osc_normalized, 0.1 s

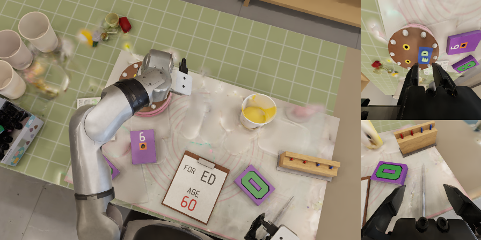R 122 -216 45, 71 -25 -66, -33 -94 0, 79. L 328 179 105, -6 23 -97, -98 -18 1, 25. Camera 78 9 924, 24 8 -97, 31 -95 0

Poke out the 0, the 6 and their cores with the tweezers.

[0.002, 0.002, -0.019, 0.007, -0.003, -0.001, 0.03, 0.000, 0.000, 0.000, 0.000, 0.000, 0.000, 0.39]
